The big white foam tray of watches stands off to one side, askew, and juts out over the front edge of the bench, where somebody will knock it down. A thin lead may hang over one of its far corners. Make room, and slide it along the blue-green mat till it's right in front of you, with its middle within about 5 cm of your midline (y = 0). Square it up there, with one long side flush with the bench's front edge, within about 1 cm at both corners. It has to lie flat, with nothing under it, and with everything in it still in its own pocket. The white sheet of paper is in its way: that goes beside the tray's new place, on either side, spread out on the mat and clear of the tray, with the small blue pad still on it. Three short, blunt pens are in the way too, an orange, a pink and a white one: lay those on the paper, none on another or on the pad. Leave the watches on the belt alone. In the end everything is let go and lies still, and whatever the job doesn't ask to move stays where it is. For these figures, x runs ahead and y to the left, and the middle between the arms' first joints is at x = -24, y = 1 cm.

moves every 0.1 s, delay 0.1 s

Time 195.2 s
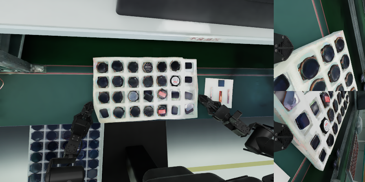C581 R623720255437544563570499571000e682620186 L481722244525564573593504464000e469639123

R490498493500498502500 L521493502501503495500
R489498493500498502500 L521493502502503495500
R489499493499497502500 L520493502502503496500
R488499493499497502500 L520493502501503496500
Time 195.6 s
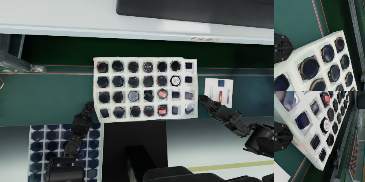C581 R623720255437544564571498571000e682620186 L481722244525564573593504464000e468639123

R488498493499497502500 L520493502501503496500
R488498493500497502500 L520493502502503495500
R488498493500497502500 L520493502502503495500
R488498493500497502500 L519493502501503495500
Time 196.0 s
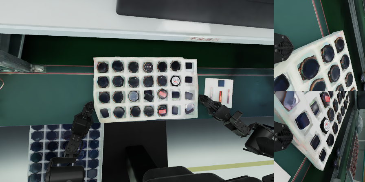C581 R623720255437545564571498571000e682619186 L481722244525564573593504464000e468639123

R488498493499497502500 L519493501501503496500
R488498493499497503500 L519493501501503496500
R484496491500498503500 L520493501501503496500
R481494489500498502500 L520494500501504495500
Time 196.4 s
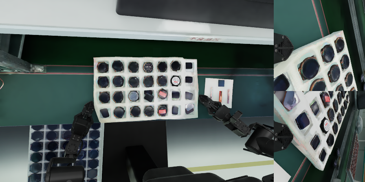C581 R624720255437545564571498570000e682619186 L481722244525564573593504464000e468639123

R481494486499498503500 L520494500501504495500
R480494484499497503500 L520494500501504495500
R480494483500497504500 L520494500501504495500
R480494484500496504500 L520494500501505495500
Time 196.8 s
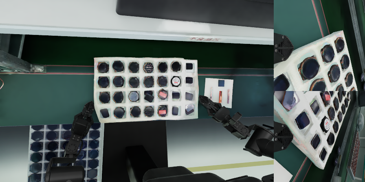C581 R624720253440546566573497568000e682618186 L482722244526564573593504464000e468639123

R480495487500496504500 L520493500501504495500
R480495489500495504500 L520493500501504495500
R480494490499495504500 L520493500501503495500
R480494490499495504500 L520493500501503495500
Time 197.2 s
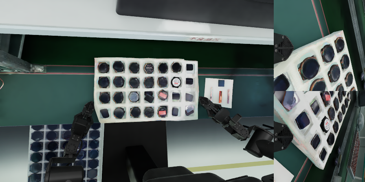C581 R624720252440546566573497568000e682618185 L482722244527564572593504462000e468639123

R480494490500496504500 L520493500501503495500
R480494491500496504500 L520493500501503495500
R480494491500496505500 L519493500501503496500
R480494491500496505500 L519493500501503496500
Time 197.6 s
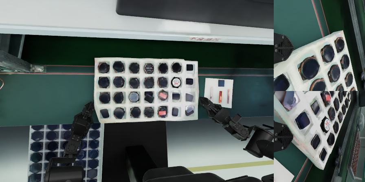C581 R624720252440546566573497568000e682618185 L482722244527564572593504462000e468639123

R479494491500496504500 L519494501501503495500
R479495491500496504500 L519494501501503495500
R479494492500495504500 L519494501501503495500
R479494492500495505500 L519493501502503496500
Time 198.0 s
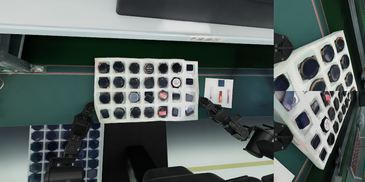C581 R624720252441546566573497568000e682618185 L482722244527564572593504462000e468638123

R479494492500495505500 L519493501502503496500
R479494492500496504500 L519494501501503495500
R479494492500496504500 L519494501501503495500
R479494492500496504500 L519494501501503495500
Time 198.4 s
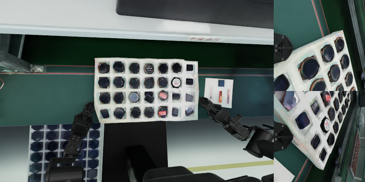C581 R624720252440546566573497568000e682618185 L482722244527564572592504462000e468638123

R479494492500496504500 L519494501501503495500
R479494492500496505500 L519493501501503495500
R483496493500496505500 L516496501501503496500
R486498495500496504500 L512498501501503496500
R491498497500496504500 L509499501501503496500
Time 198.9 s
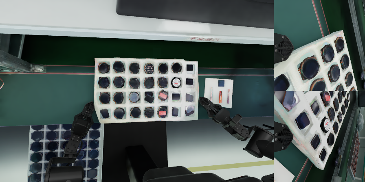C581 R624720252440545566573497568000e682619185 L482722244527563572592504462000e467638123

R495499499499496503500 L505499501501503496500
R501498499500497502500 L499498501501502497500
R507497500 L492497500
R509490500500500501514 L490490500500500499514
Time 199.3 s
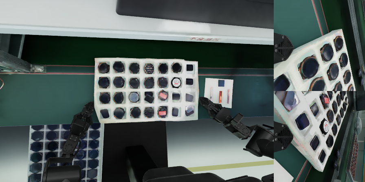C581 R624720252436544563570500571000e682619185 L482722244532561572591501460000e467638123

R509484499500500500505 L490484498499500500505
R510473492500500500509 L491473492500500500508
R513467486500500500505 L488467486
R515468475500500500525 L486469475500500501525
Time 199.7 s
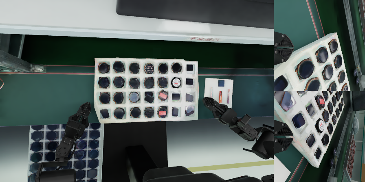C581 R628712250436543563570500571007e683612185 L478714242532561572591500459006e466633121

R514471467500500500522 L485472467500500501522
R514475461499500499537 L485475462499499500537
R514476461499500499527 L485476461499499500527
R511483470499500500527 L489482469499500501526e505460487
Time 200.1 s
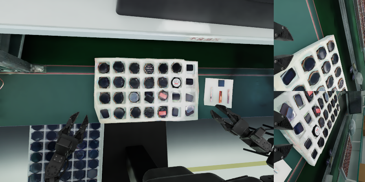C581 R633700238436542564570499571039e685601183 L473702230532561573591500459039e470620112

R508489479498500500516 L491489478499500501515e497467494
R504495490499500500509 L497495489499500500509
R502498496 L498500495
hold
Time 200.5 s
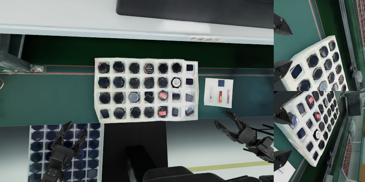C581 R636696231436543563570500571059e685596182 L471698223532561572591500459059e471609109

hold
hold
hold
hold
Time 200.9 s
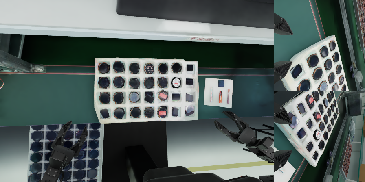C581 R636696230436543563570500571060e685596182 L471698223532561572591500459059e471609109

hold
hold
hold
hold
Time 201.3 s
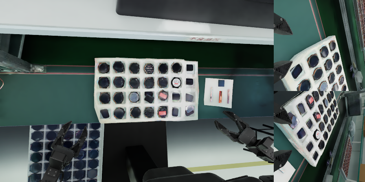C581 R636696230436543563570500571060e685596182 L470698223532561572591500460059e471609109

hold
hold
hold
hold
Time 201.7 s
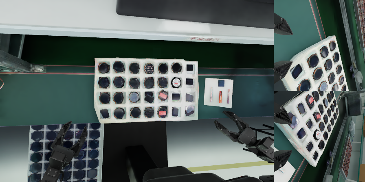C581 R636696230436543563570500571060e685596182 L470698222532561572591500460059e471609109

done
